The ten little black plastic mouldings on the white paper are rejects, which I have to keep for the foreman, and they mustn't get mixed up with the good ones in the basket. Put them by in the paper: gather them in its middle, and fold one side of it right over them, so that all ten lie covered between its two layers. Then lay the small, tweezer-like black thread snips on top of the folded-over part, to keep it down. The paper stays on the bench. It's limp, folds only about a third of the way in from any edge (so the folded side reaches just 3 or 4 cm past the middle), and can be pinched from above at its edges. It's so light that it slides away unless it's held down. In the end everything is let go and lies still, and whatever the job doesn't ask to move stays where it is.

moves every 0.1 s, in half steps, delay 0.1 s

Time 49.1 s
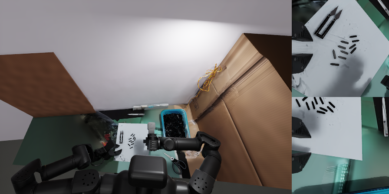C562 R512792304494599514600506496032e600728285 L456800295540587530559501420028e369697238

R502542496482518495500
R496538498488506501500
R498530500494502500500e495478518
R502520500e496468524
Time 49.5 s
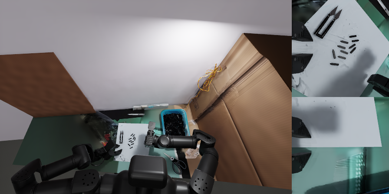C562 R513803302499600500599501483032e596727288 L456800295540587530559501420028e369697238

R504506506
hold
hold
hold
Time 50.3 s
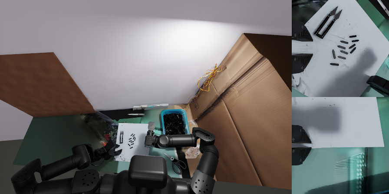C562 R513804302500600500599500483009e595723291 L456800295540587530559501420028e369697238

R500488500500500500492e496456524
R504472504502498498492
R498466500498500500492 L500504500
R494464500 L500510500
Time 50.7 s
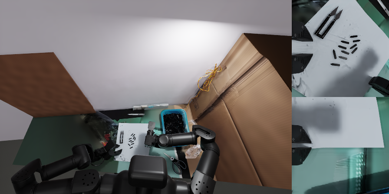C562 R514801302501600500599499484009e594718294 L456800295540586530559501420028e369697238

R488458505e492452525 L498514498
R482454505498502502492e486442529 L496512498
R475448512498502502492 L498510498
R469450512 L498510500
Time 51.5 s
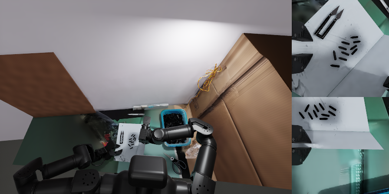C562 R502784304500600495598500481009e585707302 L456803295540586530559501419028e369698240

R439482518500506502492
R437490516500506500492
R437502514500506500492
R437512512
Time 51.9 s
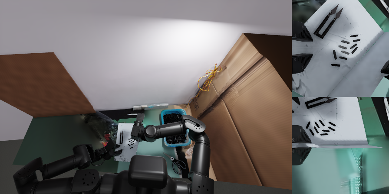C562 R490781308499600495598500478009e573706305 L456803295540586530559501419028e369698240

R441522512500506500492
R443530512
R451540509502504498492
R457544509
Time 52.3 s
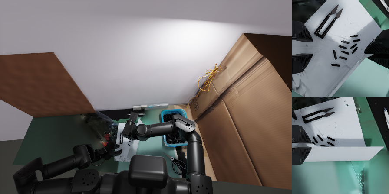C562 R478785310498600496597500475009e562708306 L456803295540586530559501419028e369698240

R464548508502504498492e459534489
R472552506504504500492e465538486
R480550499
R486544501502502498492
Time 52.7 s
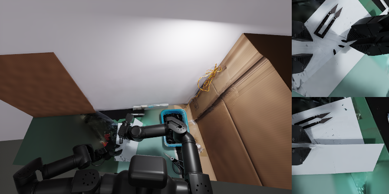C562 R471794312499600498596500474009e554715303 L456803295540586530559501419028e369698240

R492536499e495584460
R493534488496506500492
R496514494
R496506496
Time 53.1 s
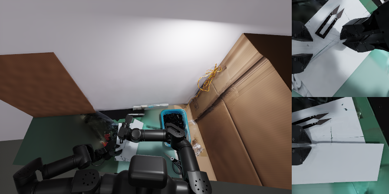C562 R470800313499600500596501472009e553728297 L456803295540586530559501420028e369698240

hold
hold
hold
hold
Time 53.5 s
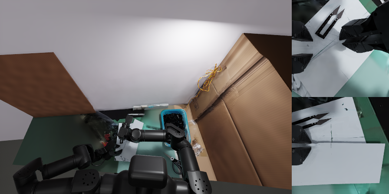C562 R470800312499600499596501472009e553729297 L456803295540586530559501420028e369698240

hold
hold
hold
R498500498500500500522 L500482500496494500519
R500500498500500500522 L500464500494490502519
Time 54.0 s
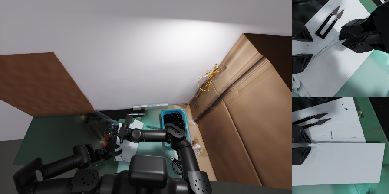C562 R470800312498600499596501472010e553728297 L456803294540587530560500420030e369698240

R502484502500500500518e501470518 L505442518490478507514
R502468502500500500507e502456524 L510430531486466507505
R525450510506500498500 L515446575485460511500
R544444503508500497500 L513472607481454513500
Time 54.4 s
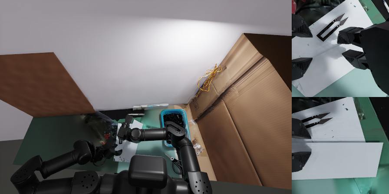C562 R470796311498600498596501472029e554724299 L455795296529592525576493435046e369698244

R580454495510500497500 L510490614479448515500
R608464491512500497500e601458515 L509496604477444516500
R629472487514500495500e615452508 L506512564477448514500
R636468489516500495500 L505522540479450513500
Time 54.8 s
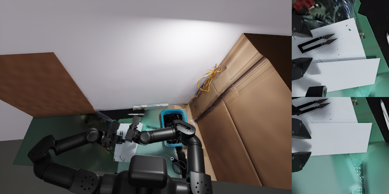C562 R487788309500600505596502472029e569718302 L457794313511598514595494469046e375703269

R627472485514500495500 L503532512479456511500
R617474484512500495500e603452479 L502534504481462509500e524532532
R588480490510500497500 L502532500488478505500e515528517
R564484498510500497500 L506526504496490500500
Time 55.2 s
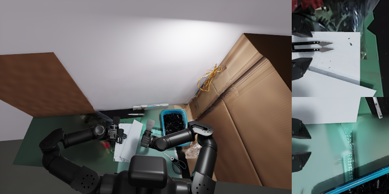C562 R511783306503599514596501472029e589710299 L456800315500600501600500499046e380707278

R532492500e520462501 L504518504
R512496501e499458510 L504512504
R504496506 L506504502
R502498504 L506498504
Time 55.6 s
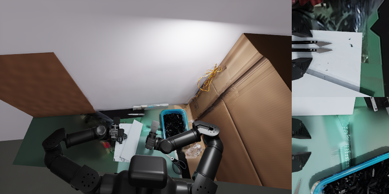C562 R517782305503599517596501472029e594704299 L456804316500600499600500502046e381709279

L506496504
L504496504
L504496504
L504496502
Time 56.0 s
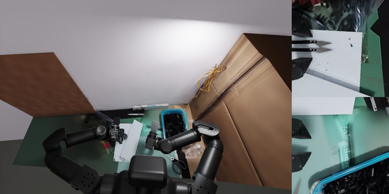C562 R517782305504599517596501472029e594703299 L456805316500600499600500502046e382709279

L504496502
L504496502
L502498504
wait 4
L500498500500500500460
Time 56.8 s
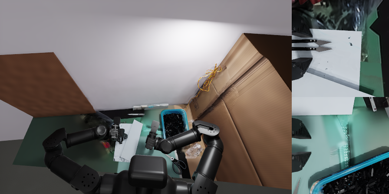C562 R517781305504598517596501472029e594703299 L457804316500600500600500502046e382709279

L500498500500500500460
L500500500500500500464
L500500498500500500479
L500484498500500502479
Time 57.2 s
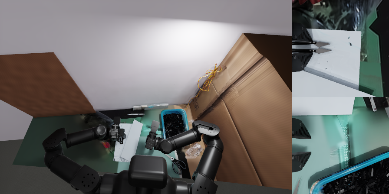C562 R517781305504598517596501472029e594703299 L457804316500600500600500502023e382709279

L500466498500502502479
L506446502502502504490
L508438499502504506490
L543456489503504508490
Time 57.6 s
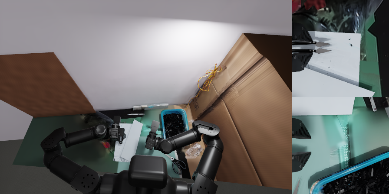C562 R517781306504598517596501472029e594703299 L457797315497600500600503501023e382708281

L573476479503504510490
L590492462501508508490
L586500462501508508490
L564512470501506510490e566506562
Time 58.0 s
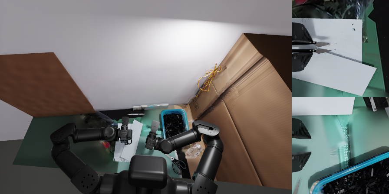C562 R517781306504598517596501472029e594703299 L471792312491600502600509499023e390710290

L543522477501506508490e558494552
L515530489503504508490
L504534496503502508490
L498534496498502506490e523492518
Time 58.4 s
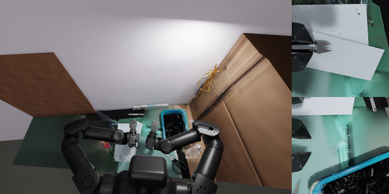C562 R517781306504598517596501472029e594703299 L479796308486599504599514495023e401711299

L498532496e519482519
L494522504
L496516500
L498508500
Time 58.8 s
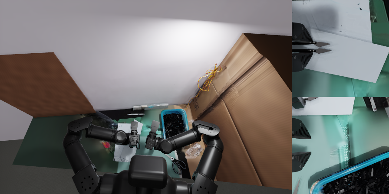C562 R517781306504598517596501472029e594703299 L479801308484599504599516494023e404709302

L498504498e507486508
Le507484508
hold
hold
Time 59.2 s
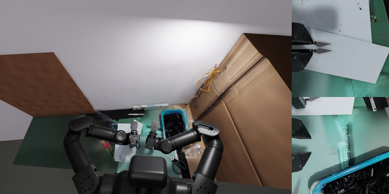C562 R517781306504598517596501472029e594703299 L479802308484599504599516495023e405708303

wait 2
L500500498500500500519
L500500498500500500519
L500488500500500500517
L500476502500500500507e509458513
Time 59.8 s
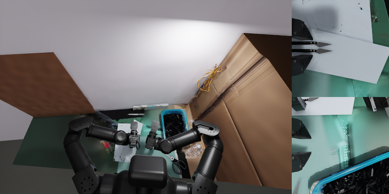C562 R517781306504598517596501472029e594703299 L479801308484599503598516494036e404707303

L490456503504500498500e490442503
L474444508508500497500
L442450502506500494500
L416458502507502489500
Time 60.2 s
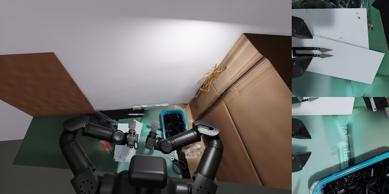C562 R517781306504598517596501472029e594703299 L475793308486599506599514495040e399699299

L396462499509500489500
L390460498509500489500e385490342
L398464499509498487500
L410468502509498487500
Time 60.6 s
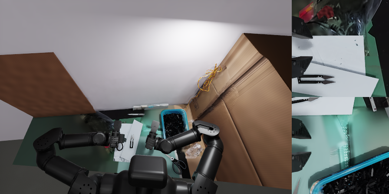C562 R517781306504598517596501472029e594703299 L454785308494599512600507494040e378696275

L434476503509500489500
L452480507509498491500
L476488506506498496500
L490496507
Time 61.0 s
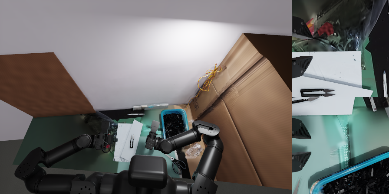C562 R517781306504598517596501472029e594703299 L442781308500599517600501494040e370700251

L498498504
hold
hold
hold
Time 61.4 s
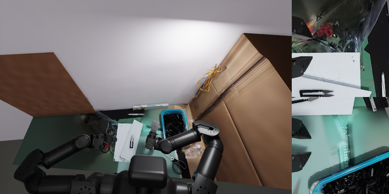C562 R517781306504598517596501472029e594703299 L441781308501598518600500495040e369701249

hold
hold
hold
hold
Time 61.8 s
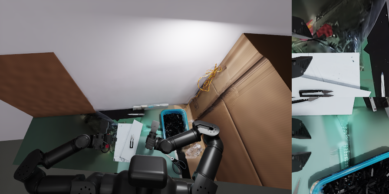C562 R517781306504598517596501472029e594703299 L441781308501598518600500495040e369701249

hold
hold
hold
hold
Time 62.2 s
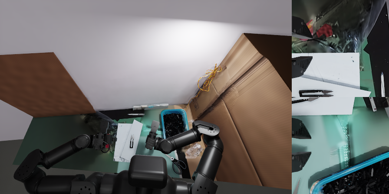C562 R517781306504598517596501472029e594703299 L441781308501598518600500495040e369701249

hold
hold
hold
hold
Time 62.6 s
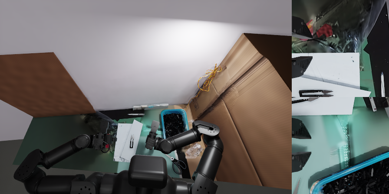C562 R517781306504598517596501472029e594703299 L441781308501598518600500495040e369701249

done
